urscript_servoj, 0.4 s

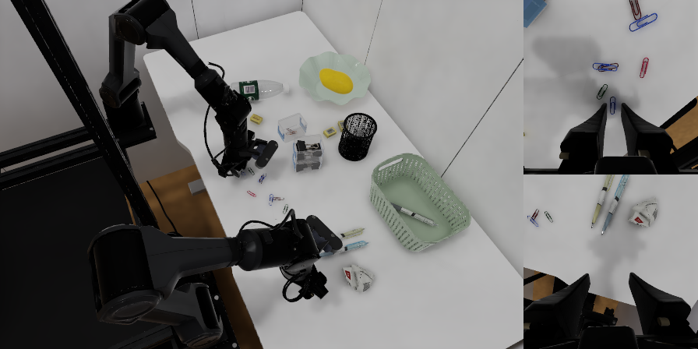R joints -4 72 -36 7 50 -25, 206 -296 108, 14 10 -99, 31 -95 -5, 64. L joints -52 111 -62 3 44 -1, 210 40 18, 0 -1 -100, -79 -61 1, 21. Camera 38 -514 883, 21 50 -84, 92 -40 -1
servoj([-0.0637, 1.2536, -0.6285, 0.1192, 0.8813, -0.4377]) # right
rq_move(93) # right
servoj([-0.9045, 1.9371, -1.0885, 0.0488, 0.7734, -0.0254]) # left
rq_move(200) # left

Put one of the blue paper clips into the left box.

rq_move(92) # right
servoj([-0.9040, 1.9623, -1.0861, 0.0589, 0.7609, -0.0308]) # left
rq_move(199) # left
